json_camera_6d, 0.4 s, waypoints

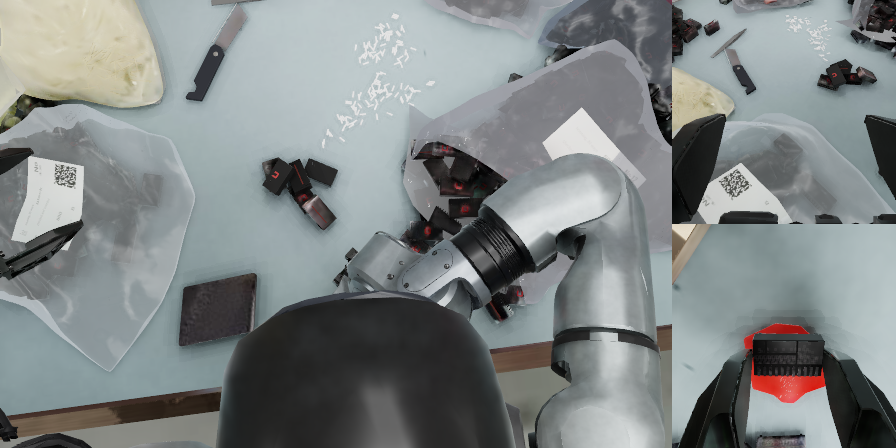R 31 86 669, -7 27 96, -73 -67 14, 38. L -270 -29 550, 74 -48 48, 60 78 -15, 82. Camera 698, 0 -16 -99
{"right": {"position": [0.031, 0.086, 0.669], "rotation": [-0.676, 0.693, -0.250, -0.733, -0.667, 0.136], "gripper": 0.038}, "left": {"position": [-0.270, -0.029, 0.550], "rotation": [0.302, -0.396, -0.867, 0.601, 0.785, -0.148], "gripper": 0.082}}

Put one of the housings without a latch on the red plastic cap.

{"right": {"position": [0.031, 0.086, 0.676], "rotation": [-0.676, 0.694, -0.249, -0.734, -0.666, 0.134], "gripper": 0.025}, "left": {"position": [-0.270, -0.029, 0.550], "rotation": [0.302, -0.396, -0.867, 0.602, 0.785, -0.149], "gripper": 0.082}}
